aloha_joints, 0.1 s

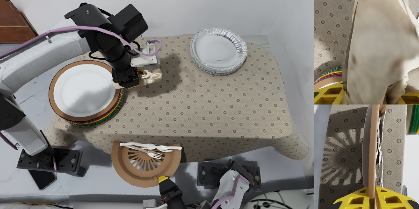R joints 139 131 43 -41 65 46, -29 -86 -35, 80 51 -32, 30 13 95, 6. L joints -47 100 99 -76 6 25, 236 31 206, 8 -24 -97, -95 -31 0, 31. Camera -113 -76 784, 42 4 -91, 9 -100 0
[-0.817, 1.739, 1.732, -1.331, 0.108, 0.429, 0.33, 2.429, 2.294, 0.749, -0.721, 1.136, 0.796, 0.06]

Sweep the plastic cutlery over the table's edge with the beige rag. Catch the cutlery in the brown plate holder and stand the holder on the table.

[-0.769, 1.760, 1.728, -1.306, 0.088, 0.335, 0.00, 2.558, 2.340, 0.846, -0.870, 1.083, 0.902, 0.00]
